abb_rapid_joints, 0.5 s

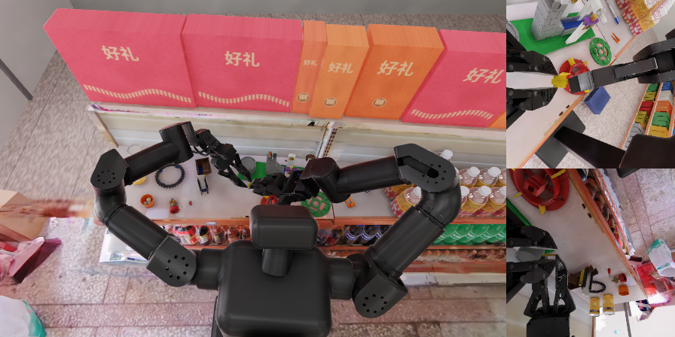R joints -146 -32 136 -141 -32 14 4, 341 71 131, 29 66 -69, 28 63 72, 18. L joints -110 60 -115 -105 45 -10 -67, 374 105 107, -27 -63 -73, -81 56 -18, 21. Camera -167 46 1088, 53 3 -85, 8 -100 1
T_ROB_R: MoveAbsJ [-145.9,-31.7,136.1,-141.4,-31.6,13.9,4.3], vmax, fine, tool0;
T_ROB_R: g_MoveTo 17.5;
T_ROB_L: MoveAbsJ [-110.4,60.3,-115.0,-105.0,45.0,-9.8,-67.2], vmax, fine, tool0;
T_ROB_L: g_MoveTo 20.8;

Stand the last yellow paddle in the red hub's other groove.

T_ROB_R: MoveAbsJ [-144.2,-30.0,135.5,-140.1,-31.7,14.6,3.4], vmax, fine, tool0;
T_ROB_R: g_MoveTo 18.0;
T_ROB_L: g_MoveTo 10.0;
